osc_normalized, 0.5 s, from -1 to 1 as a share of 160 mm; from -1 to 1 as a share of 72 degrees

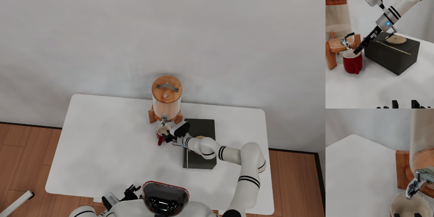R 453 -19 114, 47 54 -69, 66 -74 -13, 28. L 149 102 157, 60 -61 -51, -71 -70 0, 27. Camera -12 -7 1361, 44 1 -90, 1 -100 0

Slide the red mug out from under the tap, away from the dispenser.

[-0.028, 0.088, -0.045, -0.007, 0.021, -0.027, 0.05, 0.000, 0.000, 0.000, 0.000, 0.000, 0.000, 0.07]
